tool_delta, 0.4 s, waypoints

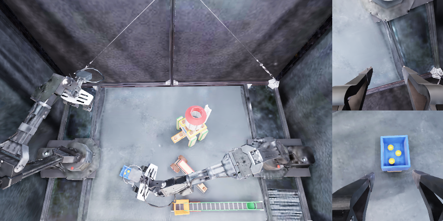R -159 994 93, -66 71 26, 36 0 93, 58. L -383 820 374, 0 100 0, -94 0 34, 55. Camera 1056, -2 92 40, 100 2 0

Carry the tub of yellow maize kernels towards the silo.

R502505543500501501501 L500500500500500500501
